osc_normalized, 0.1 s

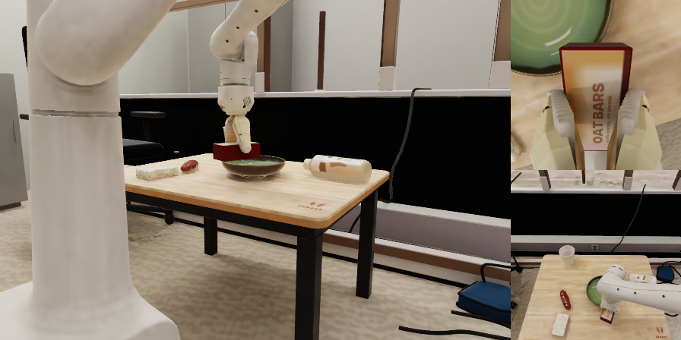R 408 -84 105, 0 -1 -100, -40 -92 1, 67. Camera -415 -649 225, 84 51 -18, 52 -85 0

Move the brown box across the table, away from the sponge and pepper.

[-0.009, -0.110, -0.002, -0.007, 0.001, 0.019, 0.65]
